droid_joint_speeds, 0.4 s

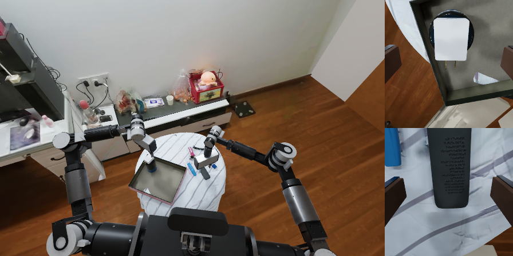R joints 0 101 0 -57 90 90 37, 474 -37 71, 0 0 -100, 53 -85 0, 62. L joints -20 63 0 -99 -109 96 -44, 472 315 208, 0 0 -100, -48 -87 0, 73. Camera -72 18 1165, 62 4 -78, 10 -99 3

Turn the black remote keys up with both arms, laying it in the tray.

[-0.04, 0.00, -0.02, 0.01, -0.02, -0.03, -0.03, 0.17, 0.00, 0.00, 0.00, 0.00, 0.00, 0.00, 0.00, 0.00]
